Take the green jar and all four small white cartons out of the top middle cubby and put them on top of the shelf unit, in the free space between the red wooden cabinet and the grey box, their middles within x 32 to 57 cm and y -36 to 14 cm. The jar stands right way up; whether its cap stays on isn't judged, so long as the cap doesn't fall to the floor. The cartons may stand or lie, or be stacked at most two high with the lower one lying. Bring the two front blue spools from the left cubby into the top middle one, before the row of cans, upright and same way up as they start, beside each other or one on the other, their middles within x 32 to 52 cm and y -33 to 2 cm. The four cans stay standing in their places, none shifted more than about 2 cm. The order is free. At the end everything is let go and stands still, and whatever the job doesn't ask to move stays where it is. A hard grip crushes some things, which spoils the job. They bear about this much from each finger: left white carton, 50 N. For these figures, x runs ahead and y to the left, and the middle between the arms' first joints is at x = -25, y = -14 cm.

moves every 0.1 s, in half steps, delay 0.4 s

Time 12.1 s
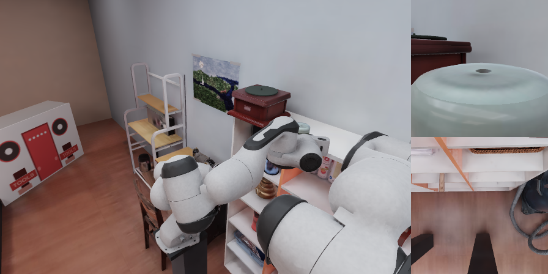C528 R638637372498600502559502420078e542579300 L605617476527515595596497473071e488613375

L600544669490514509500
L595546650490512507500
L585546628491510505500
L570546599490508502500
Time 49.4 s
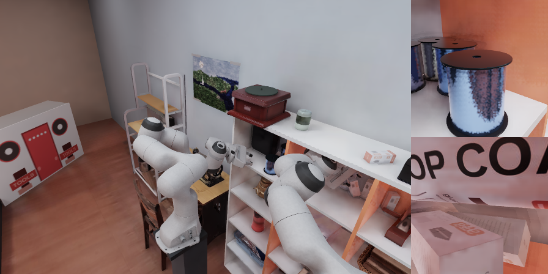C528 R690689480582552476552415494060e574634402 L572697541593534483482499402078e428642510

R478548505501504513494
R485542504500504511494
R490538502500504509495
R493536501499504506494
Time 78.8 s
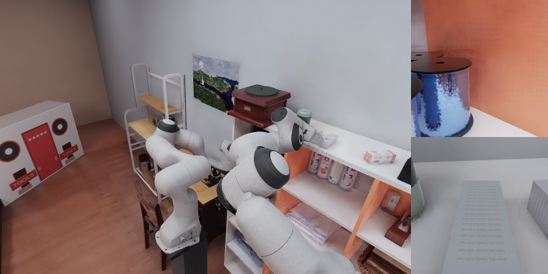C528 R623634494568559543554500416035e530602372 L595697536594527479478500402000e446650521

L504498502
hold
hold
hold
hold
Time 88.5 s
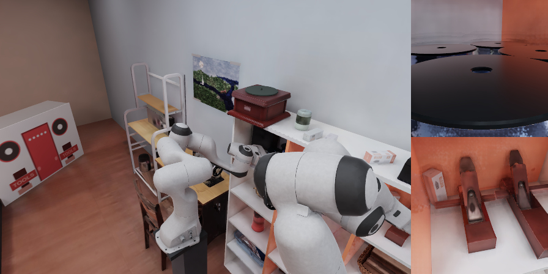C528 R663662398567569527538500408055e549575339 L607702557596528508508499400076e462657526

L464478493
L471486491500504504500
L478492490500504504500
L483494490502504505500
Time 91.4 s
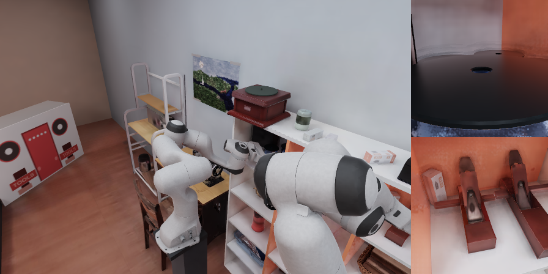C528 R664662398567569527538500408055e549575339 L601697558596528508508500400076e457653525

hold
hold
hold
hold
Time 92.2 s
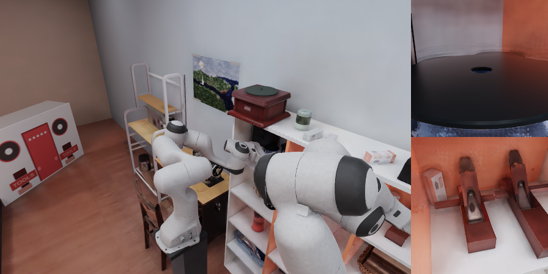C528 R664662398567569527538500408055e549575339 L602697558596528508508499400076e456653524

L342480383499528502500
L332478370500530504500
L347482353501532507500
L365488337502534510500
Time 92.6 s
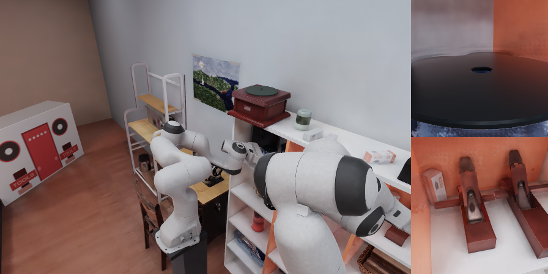C528 R664662398567569527538500408055e549575339 L596696553596526504504500400076e450653522

L419498319502534514500
L467506310504534515500
L519516307503534517500
L554520311503532517500
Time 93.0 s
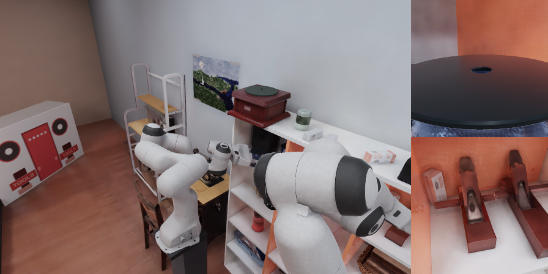C528 R664662398567569527538500408055e549575339 L575691539597521491491500400076e428651510

L575526323504530515500
L586528328504528515500
L589528331502526514500
L586526337501524512500
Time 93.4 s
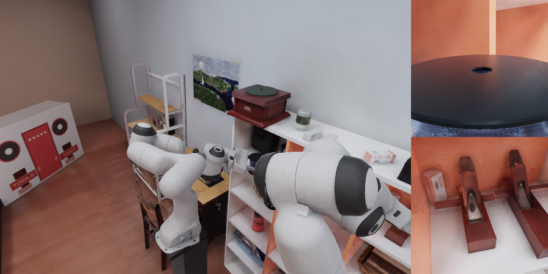C528 R664662398567569527538500408055e549575339 L571688514595521477476500403076e421647504

L585524339500522511500
L585522345498522510500
L587520350496522509500
L592518353495520506500
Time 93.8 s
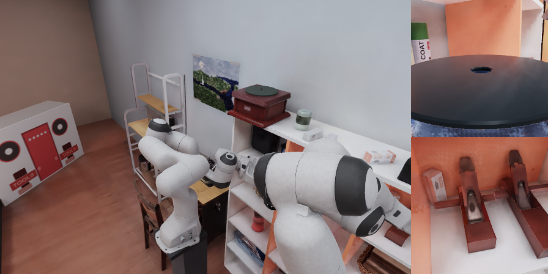C528 R664662398567569527538500408055e549575339 L586689489590524464462502408076e439646517

L596514354493520506500
L598512355493518506500e697508492
L613512371493514506500e694506473
L629514389496508505500
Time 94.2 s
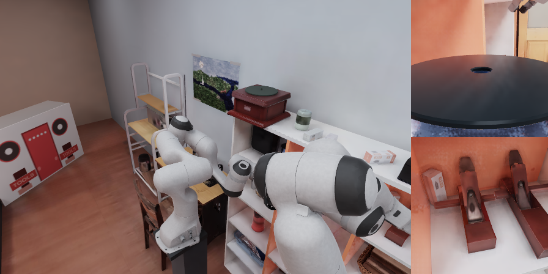C528 R664662398567569527538500408055e549575339 L599690464584527452450503414076e466647526

L649516442497496501500
L664518486497484501500
L668520536497474501500
L668522566497466501500
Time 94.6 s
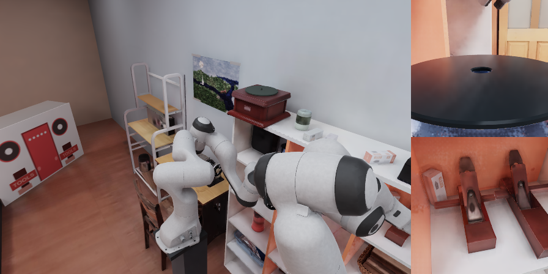C528 R664662398567569527538500408055e549575339 L614691442578528443441501419076e494648525

L652524577497468501500
L638526573497472501500
L617528557497482503500
L603530544497488503500
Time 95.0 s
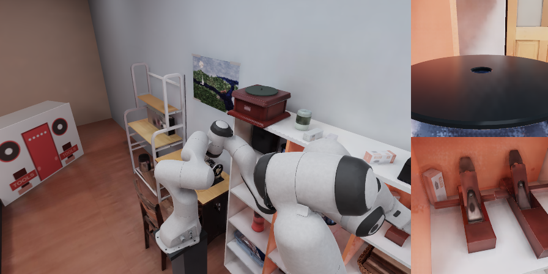C528 R664662398567569527538500408055e549575339 L637692438581528448446501416076e517650517

L575528527497496503500
L553526519
L533524510
L521524507
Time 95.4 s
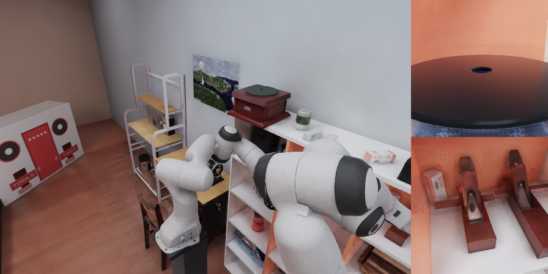C528 R664662398567569527538500408055e549575339 L657696448587528459457501410076e527654511

L512514503
L508506501
L506496501
L506496501
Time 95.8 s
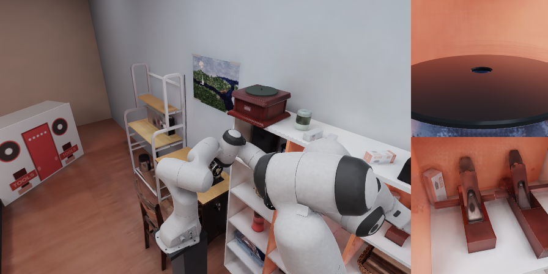C528 R664662398567569527538500408055e549575339 L665700451587528460459499409076e531657508

L506496501
L506496501
L504496500
L503496499
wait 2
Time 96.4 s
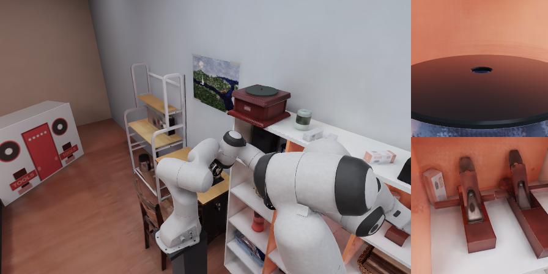C528 R664662398567569527538500408055e549575339 L666702451587528460459498409076e531659507

hold
hold
hold
hold
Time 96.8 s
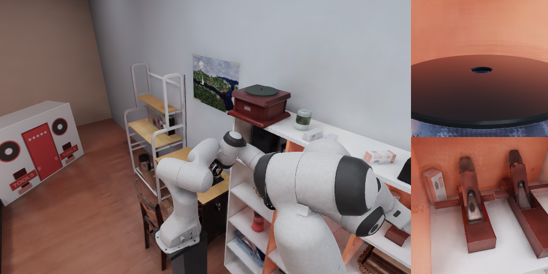C528 R664662398567569527538500408055e549575339 L666702451587528460458500409076e531659507

hold
L499498502500500500514
hold
hold
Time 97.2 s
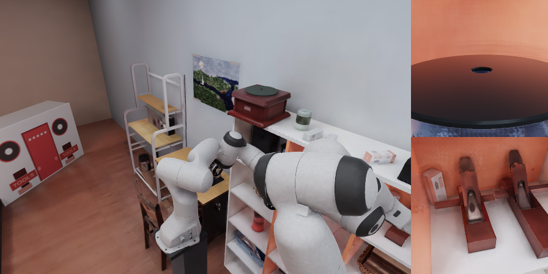C528 R664662398567569527538500408055e549575339 L666702451587528460458500409076e531659507

hold
hold
hold
L494500504
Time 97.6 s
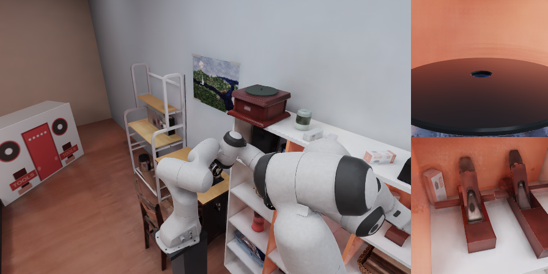C528 R664662398567569527538500408055e549575339 L666702451587528460458499409077e531659507

L488500508
L475500513
L461500518
L449500521
L437500522
L421498511
L408494496
L385488488505508502500e433458547
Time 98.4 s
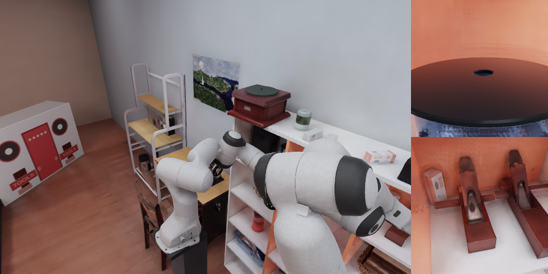C528 R664662398567569527538500408055e549575339 L665702453587528460458499409077e530659508

L369482485507514503500e418440551
L345478490507522508500
L328476498509526510500
L310474505510530513500
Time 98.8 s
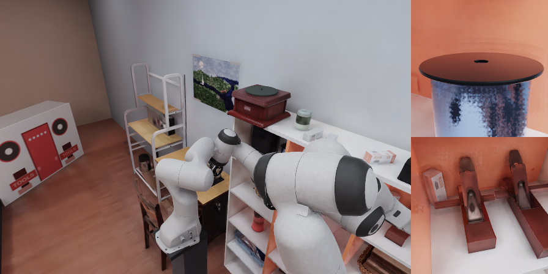C528 R664662398567569527538500408055e549575339 L657701455587527459458498409077e523658513

L299474509510530513500
L303476534510524513500
L310478553508518512500
L333480585506508507500
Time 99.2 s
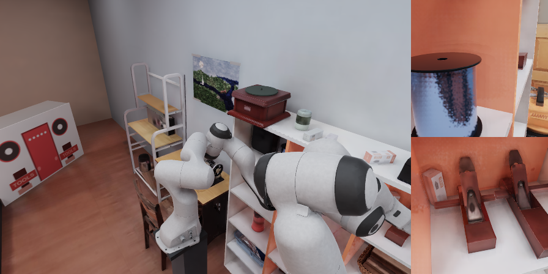C528 R664662398567569527538500408055e549575339 L639698453583529452450500414077e510651520

L353478607505500504500
L375480624504492502500
L388480632503490499500
L397480633504488495500
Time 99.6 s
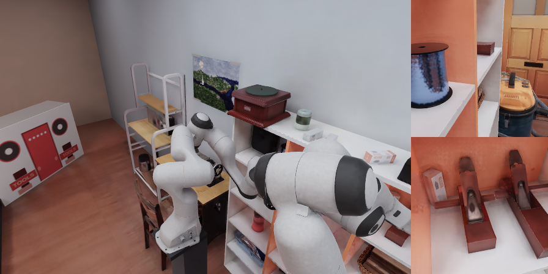C528 R664662398567569527538500408055e549575339 L613696460575536444440499420077e485640526

L403478634504488495500
L415480637505486494500
L426480640505484494500
L464488648505478494500
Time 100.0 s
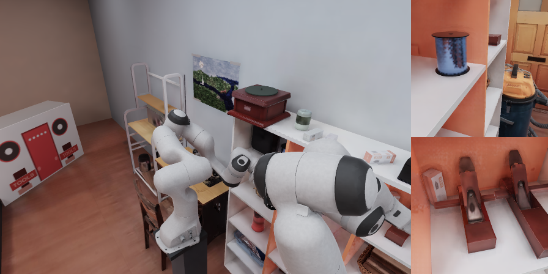C528 R664662398567569527538500408055e549575339 L594695481576538448445497417077e455636522

L499492655505472494500
L549498651506466492500
L586504646504460491500e577546554
L606510626500460491500
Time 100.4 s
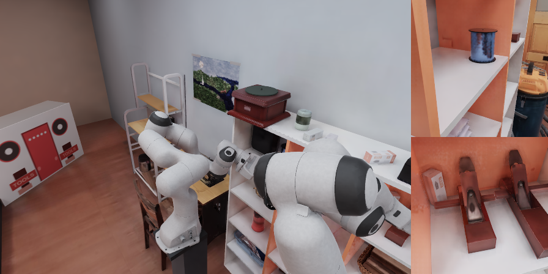C528 R664662398567569527538500408055e549575339 L580694504581539456454496411077e436635514

L613514605498464490500
L605516589497468488500
L592516583497470488500
L562512558494478489500
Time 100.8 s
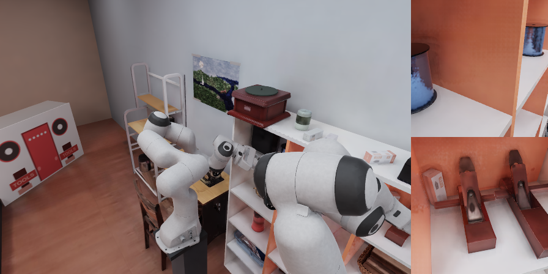C528 R664662398567569527538500408055e549575339 L582695529587541474471500404077e437635514

L536508536494486489500
L516504518495492491500
L507502510495494491500
L505502504497494492500
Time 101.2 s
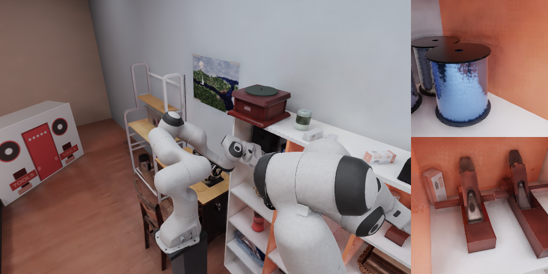C528 R664662398567569527538500408055e549575339 L596697542591540488486502401077e451638522

L505500502497494492500
L506500501497496492500
L505500498499498493500
L505496498
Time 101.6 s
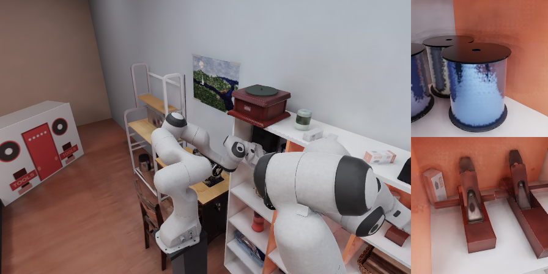C528 R664662398567569527538500408055e549575339 L598698545591540491489501401077e455640523

L503494499
L502494501
L499494502
L497496503
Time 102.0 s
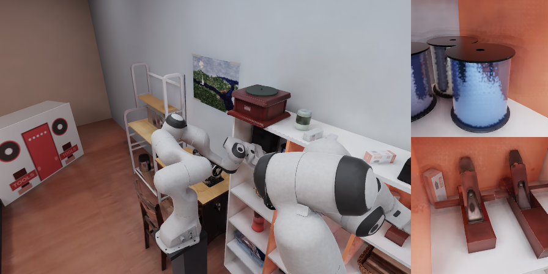C528 R664662398567569527538500408055e549575339 L599698545592537492492499400077e454643523

L497498503
L496500500
L496502500
L496502498
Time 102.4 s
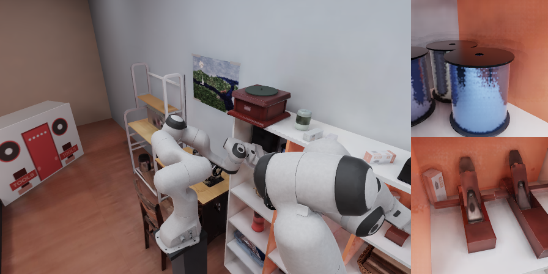C528 R664662398567569527538500408055e549575339 L600698545593535492492500400077e454645524

L497502497
L499502497
L499502497
L499502497
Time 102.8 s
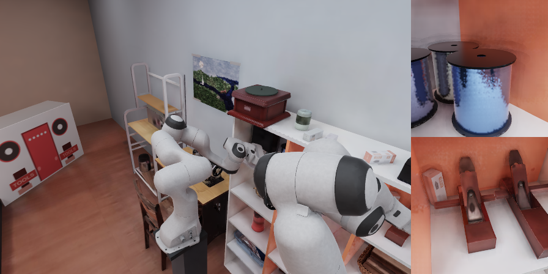C528 R664662398567569527538500408055e549575339 L599697545593535493492500400077e454645524

L499502497
L499502497
L499502497
L499502497
L523508482499498497500
L549514469500494491500
L549514469500494491500
L562518469498492486500
L568520476497490481500
L570520490497490483500
L574522500498490486500
L574520511499492488500
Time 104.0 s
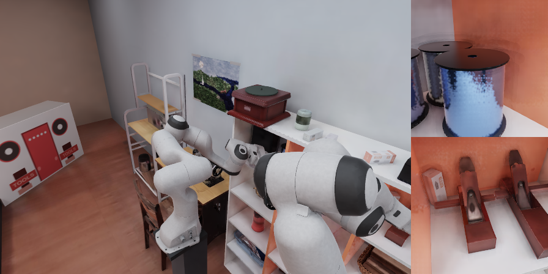C528 R664662398567569527538500408055e549575339 L603698542593535493492501400077e458646525

L571518517498492490500
L563514521499494493500
L557512523499494493500
L549508522499494493500
